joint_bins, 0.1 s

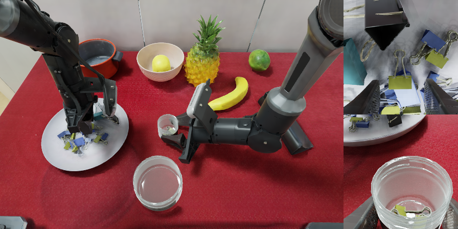R joints 29 131 -34 -41 -64 -3, 265 -8 26, 30 85 -44, 94 -34 -1, 51. L joints -17 114 -58 -3 48 62, 270 202 40, -16 3 -99, -97 -20 15, 36. Camera -2 -22 458, 59 2 -81, 2 -100 -1

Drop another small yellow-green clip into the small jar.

128 128 128 128 128 128 120 128 128 128 128 128 128 93
